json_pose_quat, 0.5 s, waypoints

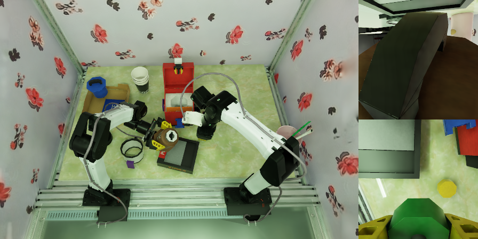R 233 -113 191, 9 15 -99, 98 -21 6, 44. L 218 40 152, -39 -90 -19, 91 -41 3, 78. Camera -158 -15 985, 49 0 -87, -1 -100 -1
{"right": {"position": [0.233, -0.113, 0.191], "rotation": [0.030, -0.774, -0.627, -0.081], "gripper": 0.044}, "left": {"position": [0.218, 0.040, 0.152], "rotation": [0.355, 0.652, 0.414, -0.527], "gripper": 0.078}}

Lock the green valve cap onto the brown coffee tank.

{"right": {"position": [0.205, -0.032, 0.251], "rotation": [0.119, -0.869, -0.463, -0.126], "gripper": 0.000}, "left": {"position": [0.218, 0.040, 0.153], "gripper": 0.036}}
